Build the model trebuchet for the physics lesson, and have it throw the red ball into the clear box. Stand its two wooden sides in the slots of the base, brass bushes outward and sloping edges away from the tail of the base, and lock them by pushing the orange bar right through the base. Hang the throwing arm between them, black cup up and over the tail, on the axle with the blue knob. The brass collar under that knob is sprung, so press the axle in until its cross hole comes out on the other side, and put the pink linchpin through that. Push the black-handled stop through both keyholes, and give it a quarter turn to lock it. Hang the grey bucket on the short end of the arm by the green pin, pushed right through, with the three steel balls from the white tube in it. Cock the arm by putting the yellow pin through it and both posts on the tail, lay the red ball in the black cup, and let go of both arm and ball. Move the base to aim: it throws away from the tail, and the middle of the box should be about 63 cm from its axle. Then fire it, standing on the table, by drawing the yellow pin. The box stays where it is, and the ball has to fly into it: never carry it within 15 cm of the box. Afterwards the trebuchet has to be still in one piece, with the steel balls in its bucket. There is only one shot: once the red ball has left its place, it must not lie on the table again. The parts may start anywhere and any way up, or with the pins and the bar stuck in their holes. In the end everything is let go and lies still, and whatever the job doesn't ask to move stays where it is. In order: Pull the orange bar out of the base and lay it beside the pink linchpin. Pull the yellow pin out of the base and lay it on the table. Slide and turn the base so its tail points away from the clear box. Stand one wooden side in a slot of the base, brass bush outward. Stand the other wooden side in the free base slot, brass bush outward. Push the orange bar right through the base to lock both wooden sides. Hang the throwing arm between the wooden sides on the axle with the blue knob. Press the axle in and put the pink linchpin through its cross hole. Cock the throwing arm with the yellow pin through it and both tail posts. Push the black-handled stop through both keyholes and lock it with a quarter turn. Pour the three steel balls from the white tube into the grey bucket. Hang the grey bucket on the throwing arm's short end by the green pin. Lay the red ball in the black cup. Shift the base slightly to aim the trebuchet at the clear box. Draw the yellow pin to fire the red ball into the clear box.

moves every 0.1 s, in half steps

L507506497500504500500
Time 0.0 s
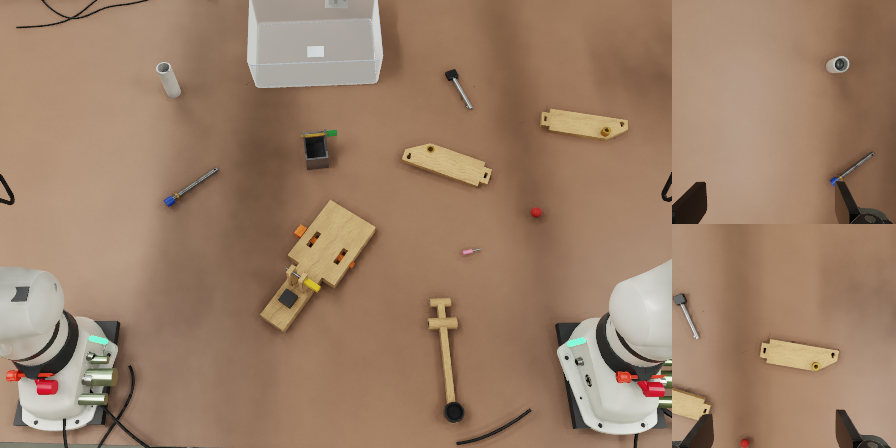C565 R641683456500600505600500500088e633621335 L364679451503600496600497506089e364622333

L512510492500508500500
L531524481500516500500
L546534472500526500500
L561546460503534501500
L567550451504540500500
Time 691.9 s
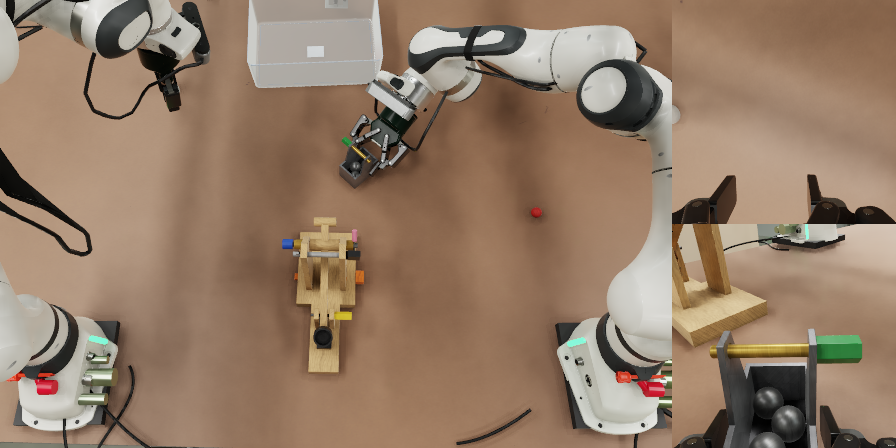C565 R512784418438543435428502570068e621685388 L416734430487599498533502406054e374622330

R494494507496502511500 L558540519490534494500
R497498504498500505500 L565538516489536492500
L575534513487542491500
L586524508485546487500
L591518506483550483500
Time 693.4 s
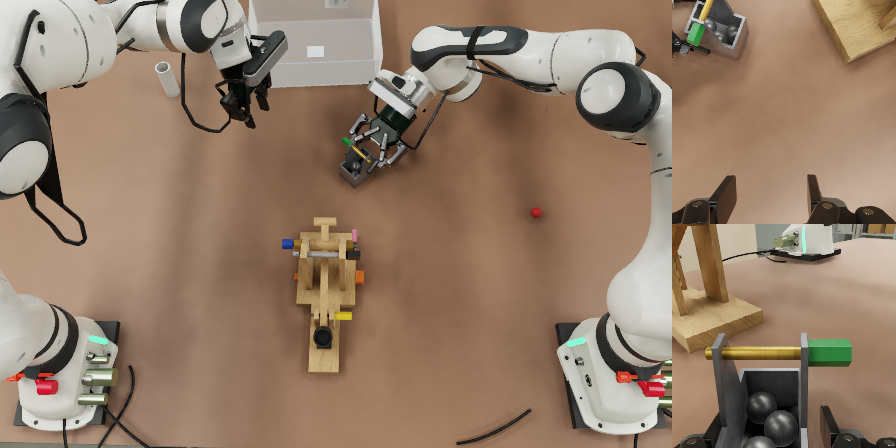C565 R511783418436540434428500570068e621688389 L461743423517596478451489414054e393632344

R504502500 L602506492490536456500
L603514494491534453500
L602528501495530452500
L598538507497528451500
L574532512500518462500
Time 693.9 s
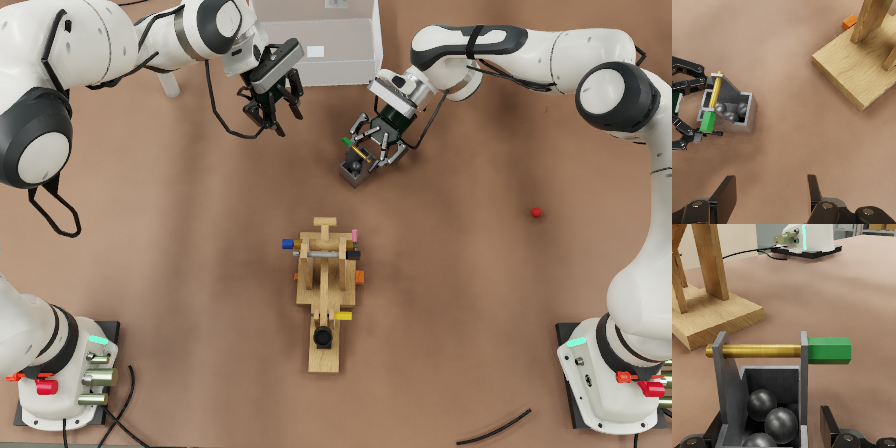C565 R512783419436541434428501570068e621687388 L477748420537588469434502425054e396636350

L572540521502516462500
L575542527505514460500
L566534527505510464500
L561536531506508466500
L557530533506506466500
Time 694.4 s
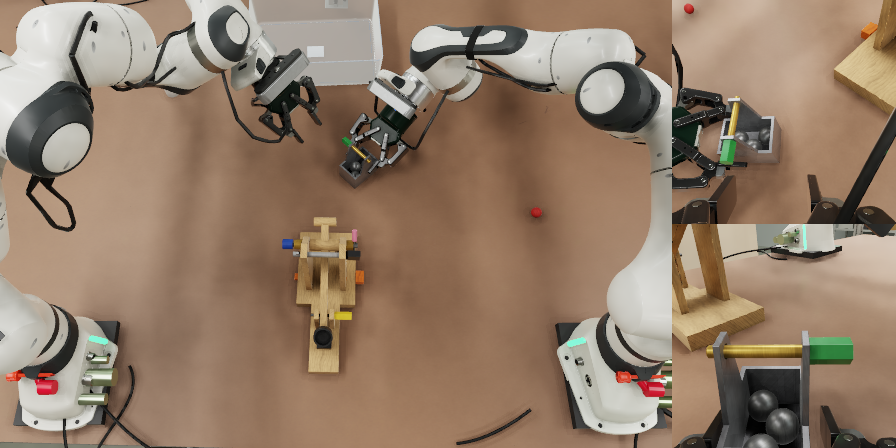C565 R512783418437540434428501570068e621687388 L487755422551579467430517431054e399643357

L556526534507506468500
L548522531507504472500
L543518531506502475500
L538512529505502478500
L535508528506500480500
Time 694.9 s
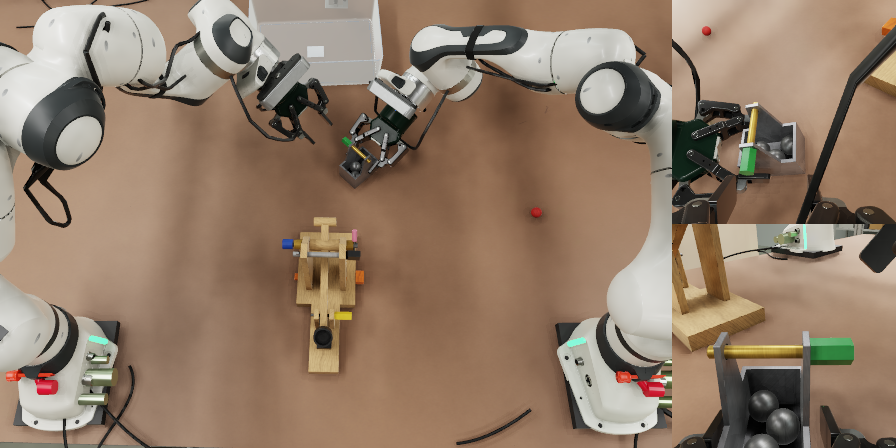C565 R512783418437541434428501570068e621687388 L493759425561572467431528433054e400647362

L532506527504500480500
L530506526505500482500
L530506526505500482500
L528504527505500482500
L524502522505498487500
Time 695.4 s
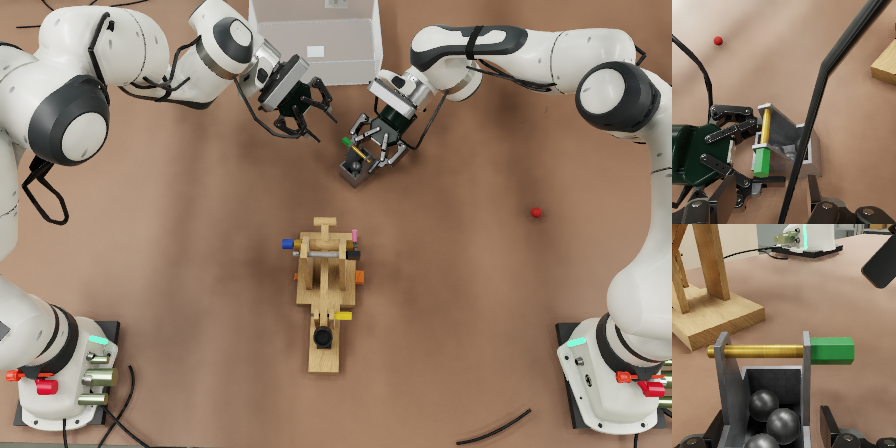C565 R512783418437541434428501570068e621687388 L496761427566568468432534435054e400650365

L520502519502498490500
L517500517503498492500
L516498515501498493500
L516498515501498493500
L515498513501498493500
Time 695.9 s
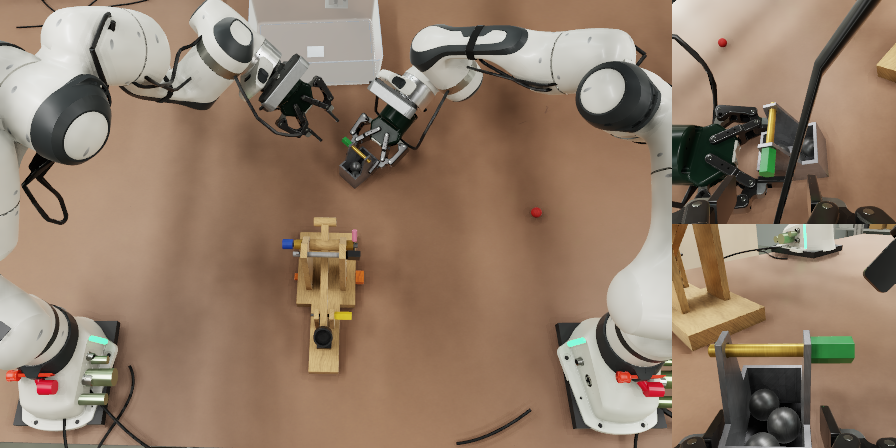C565 R512783418437541434428501570068e621687388 L497761428567567468433536435054e400651366

L512500512
L508500507
L504500505
hold
hold
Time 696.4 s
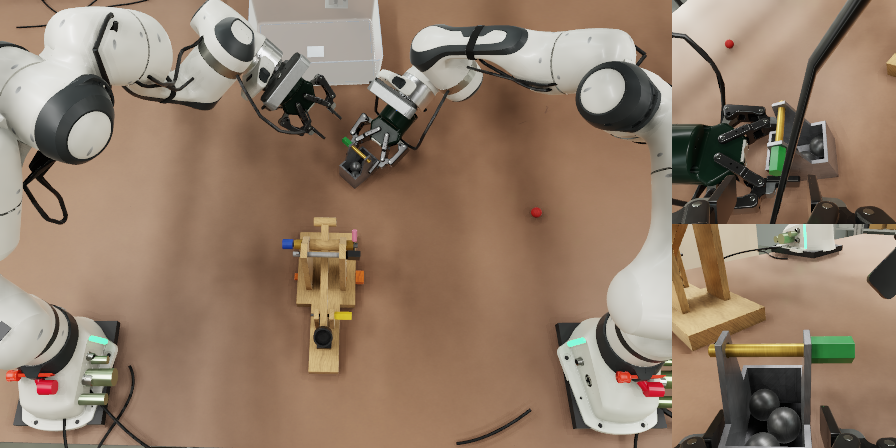C565 R512783418437541434428501570068e621687388 L498761429569566469434538434054e400652367

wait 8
R499498498
R500498496
R500498496
R502498495
R503498496
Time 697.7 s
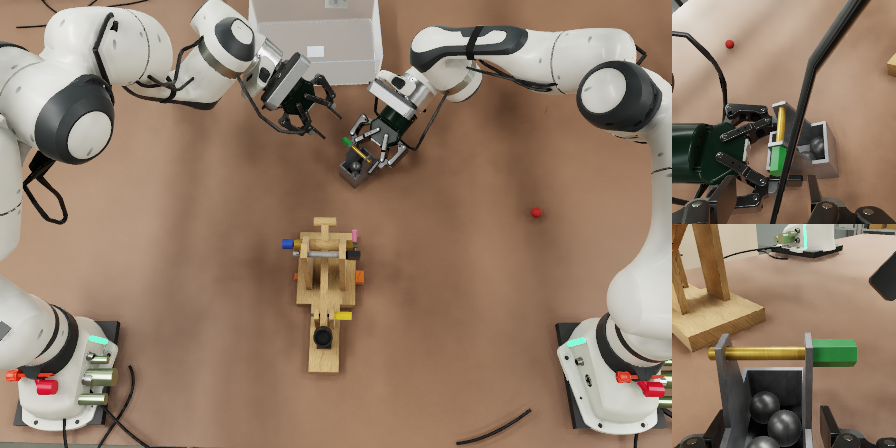C565 R512783418437541434428501570068e621687388 L498761429569566469434538434054e400652367

hold
hold
hold
hold
hold
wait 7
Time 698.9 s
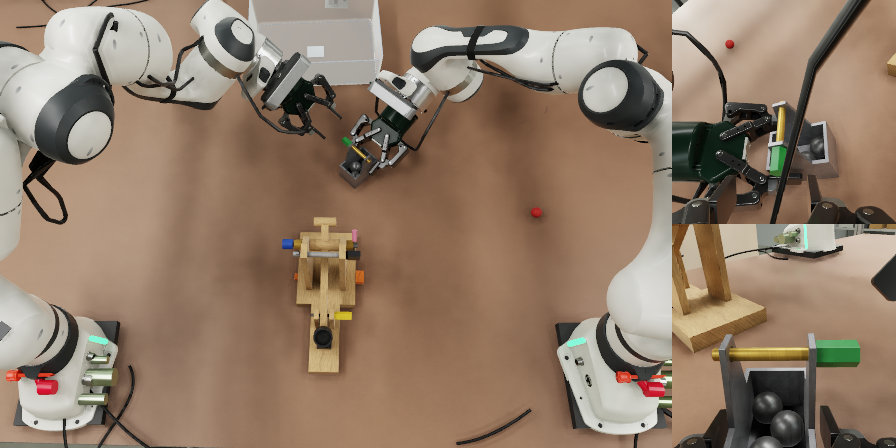C565 R512783417437541434428501570068e622686388 L498761429569566469434538434054e400652367

R498500501501500502460
R498500501501502502460
R500500500501500502460
R500500500500500500460
R500500500500500500460
